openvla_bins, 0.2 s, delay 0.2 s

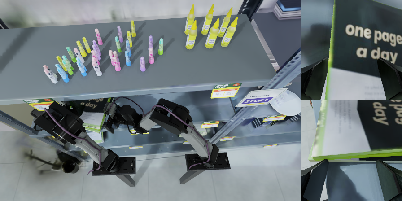R -248 104 994, -94 -8 32, 24 -84 48, 87. L -417 31 1009, 25 -61 75, 94 -4 -34, 87. Camera 931, -1 -50 -87

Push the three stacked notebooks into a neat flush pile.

129 128 128 128 128 128 255 123 127 128 128 128 127 255
